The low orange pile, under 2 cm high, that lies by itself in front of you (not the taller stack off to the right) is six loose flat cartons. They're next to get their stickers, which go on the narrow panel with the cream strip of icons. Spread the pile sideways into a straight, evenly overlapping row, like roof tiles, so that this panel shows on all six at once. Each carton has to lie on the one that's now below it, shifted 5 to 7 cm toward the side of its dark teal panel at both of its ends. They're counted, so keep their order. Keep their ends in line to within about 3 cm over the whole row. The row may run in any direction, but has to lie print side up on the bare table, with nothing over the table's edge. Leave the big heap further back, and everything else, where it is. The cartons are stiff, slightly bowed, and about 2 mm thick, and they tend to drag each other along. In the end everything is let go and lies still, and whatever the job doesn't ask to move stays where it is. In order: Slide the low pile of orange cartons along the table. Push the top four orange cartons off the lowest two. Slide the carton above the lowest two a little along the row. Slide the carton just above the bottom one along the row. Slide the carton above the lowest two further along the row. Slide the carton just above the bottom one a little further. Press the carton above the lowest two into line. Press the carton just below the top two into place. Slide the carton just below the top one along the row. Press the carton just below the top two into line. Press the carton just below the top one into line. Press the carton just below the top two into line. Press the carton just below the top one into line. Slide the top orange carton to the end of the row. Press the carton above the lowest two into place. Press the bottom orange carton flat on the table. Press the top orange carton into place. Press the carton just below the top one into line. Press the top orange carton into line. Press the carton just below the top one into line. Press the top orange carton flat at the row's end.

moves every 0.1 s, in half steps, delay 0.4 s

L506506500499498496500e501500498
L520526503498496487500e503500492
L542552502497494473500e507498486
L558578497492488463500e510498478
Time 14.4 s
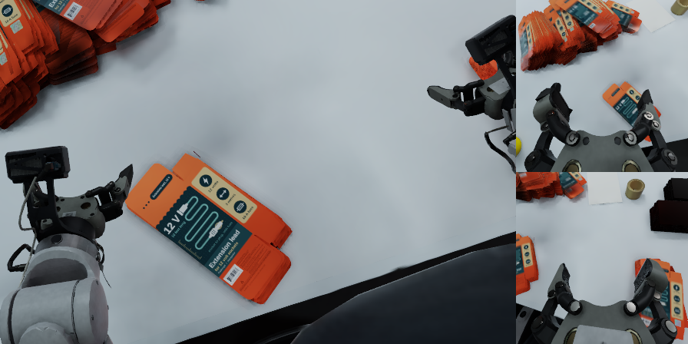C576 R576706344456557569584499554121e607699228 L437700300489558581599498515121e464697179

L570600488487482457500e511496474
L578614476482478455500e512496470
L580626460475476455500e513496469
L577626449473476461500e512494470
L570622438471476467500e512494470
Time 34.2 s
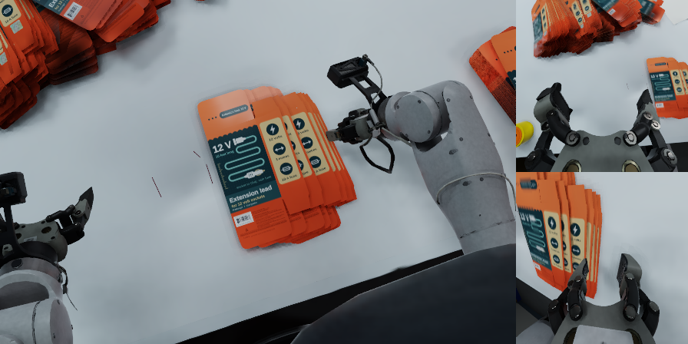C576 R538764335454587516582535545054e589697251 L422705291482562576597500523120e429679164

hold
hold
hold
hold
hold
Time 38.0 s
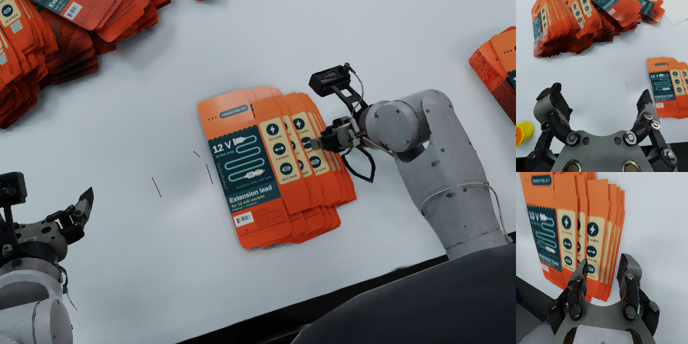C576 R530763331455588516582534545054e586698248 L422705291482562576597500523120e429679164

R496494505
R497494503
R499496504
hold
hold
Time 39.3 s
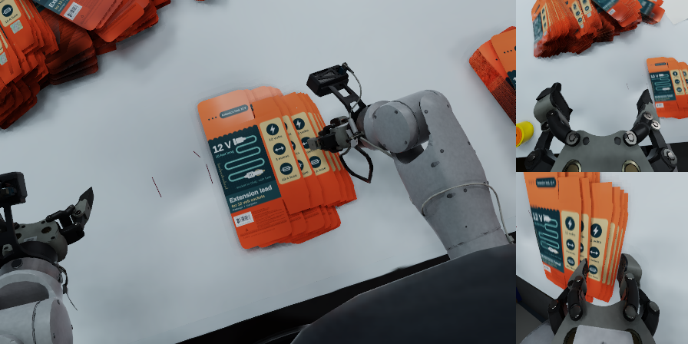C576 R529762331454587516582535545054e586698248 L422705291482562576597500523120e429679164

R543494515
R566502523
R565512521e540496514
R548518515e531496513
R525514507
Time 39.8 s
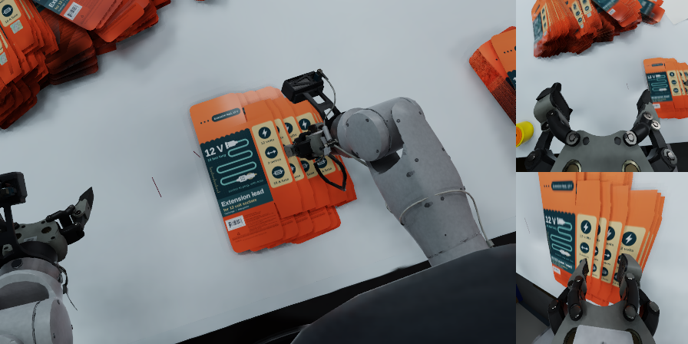C576 R519760327454587516582535546054e582698247 L422705291482562576597500523120e429679164

R509504503
hold
hold
hold
hold
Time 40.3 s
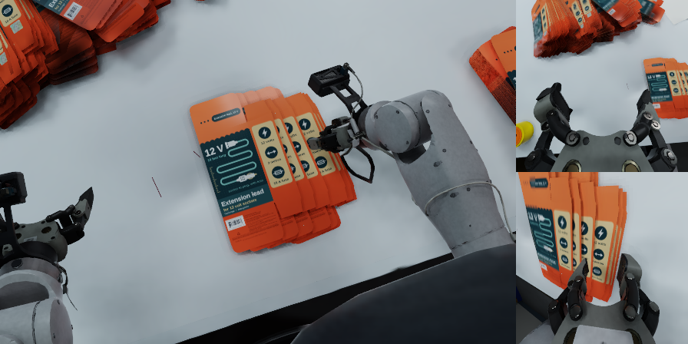C576 R530762331454587516582535545054e588698249 L422705291482562576597500523120e429679164

R504500501
R508500503
R490502509
R471502515
R466500513
R473502512
R478502503
R474500495
R474500491
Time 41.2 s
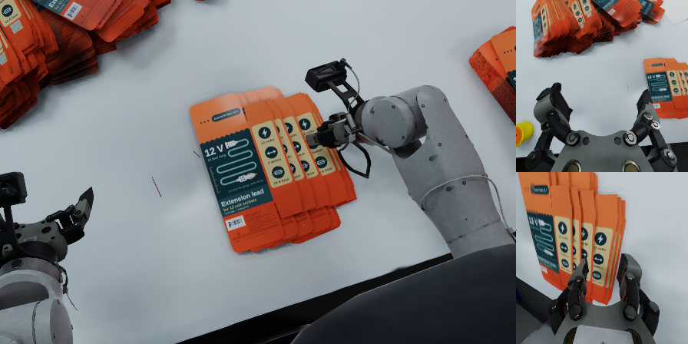C576 R528762333454587516582535545054e587697251 L422705291482562576597500523120e429679164

R475500491
R481500493
R487500495
R492502497e505498504
R495502496
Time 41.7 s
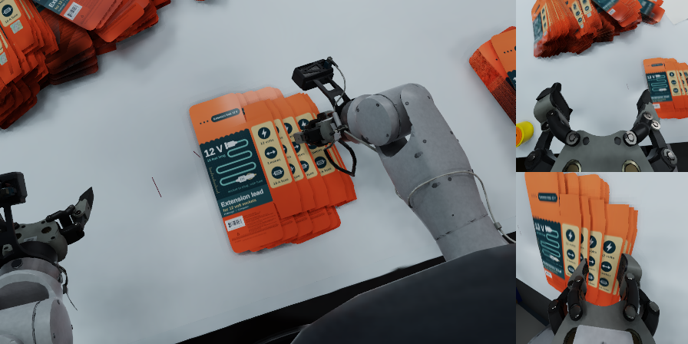C576 R522762334454587516582535545055e584696253 L422705291482562576597500523120e429679164

hold
hold
hold
hold
R504494501
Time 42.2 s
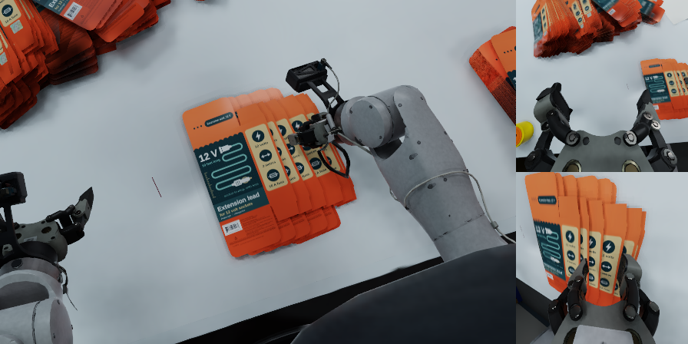C576 R520762333454587516582535545055e583696253 L422705291482562576597500523120e429679164

R508488503
R537496492
R565506478
R552516480
R520512492
R500504500
hold
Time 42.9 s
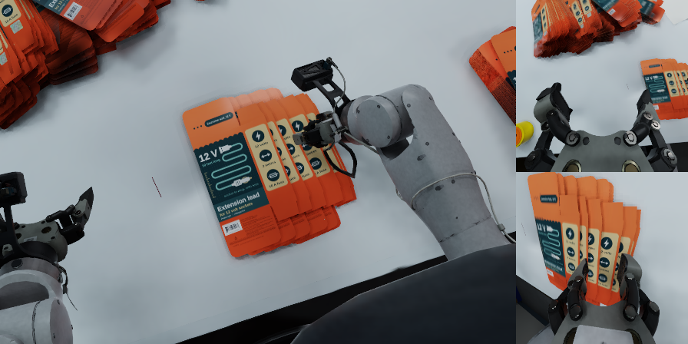C576 R524761332454587516582535546055e586697252 L422705291482562576597500523120e429679164

R489502494
R478502490
R467500484
R462498482e492500497
R459498479e492500497
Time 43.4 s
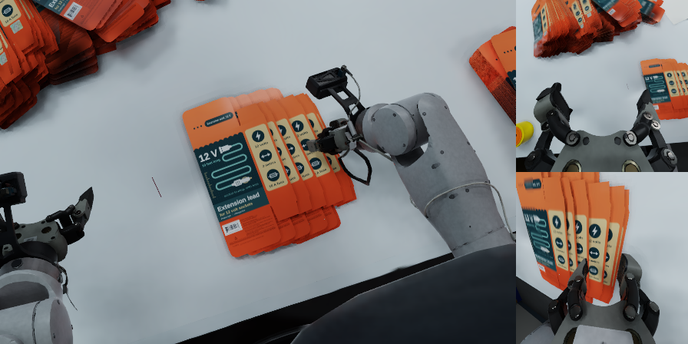C576 R529763330454587516582535545055e589698249 L422705291482562576597500523120e429679164

R460498480
R467496484
R469498485
R480500491
R486500493
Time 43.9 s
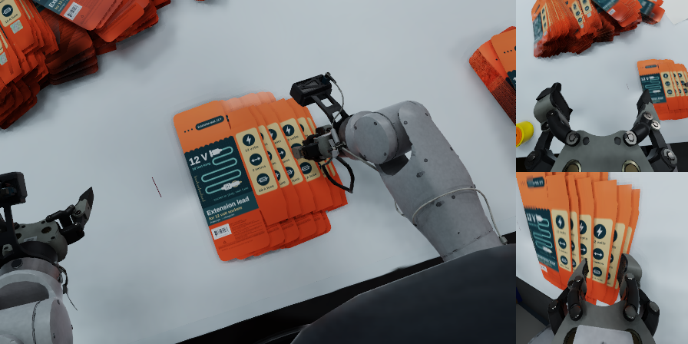C576 R521763327455588516582534545055e587698248 L422705291482562576597500523120e429679164

R495500496
hold
hold
hold
R502494501
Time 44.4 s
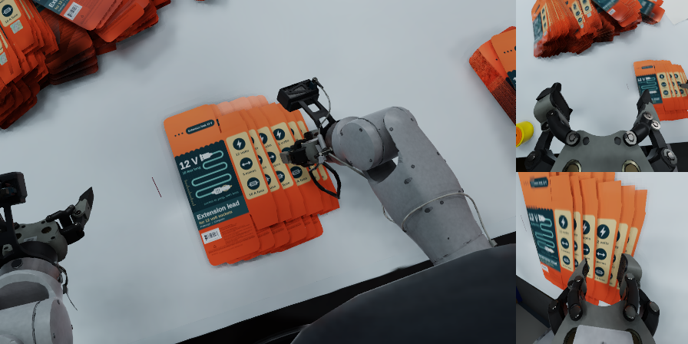C576 R516763324454587516582535545055e585699247 L422705291482562576597500523120e429679164

R506488502
R536494513
R565506521
R552512516
R520510505
R503506499
R501504498
